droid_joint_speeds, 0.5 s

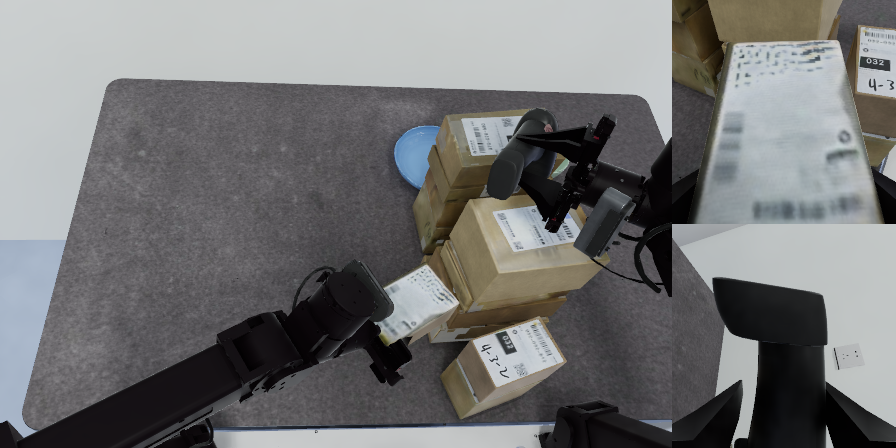R joints 7 63 73 -20 -49 -82, 295 -137 422, 56 82 -12, 29 -5 96, 47. L joints -61 57 51 -28 0 1, 158 14 234, 38 -73 -57, -89 -46 1, 73. Camera -116 189 911, 53 -14 -84, -8 -99 11

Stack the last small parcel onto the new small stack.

[-0.33, -0.03, 0.18, -0.51, 0.09, -0.09, 0.97, -0.29, 0.15, 0.12, 0.04, -0.03, -0.02, 0.65]
